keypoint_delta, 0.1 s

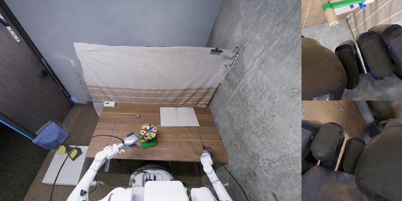R 587 1309 430, 29 95 -11, -49 5 -87, 16, tips -12 -154 232, -8 -175 232, 4 -138 136, 28 -137 128, 36 -151 114. L -64 1045 454, 53 81 26, 42 -52 75, 92, tips -68 119 222, -69 224 220, -24 140 124, -1 144 121, 16 150 113. Camera 1317, 1 74 67, 100 -1 0

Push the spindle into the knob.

R501500500492502486507500514i500500500m500500500r500500500l500500500 L500500500502498503498502497t500501500i500499500
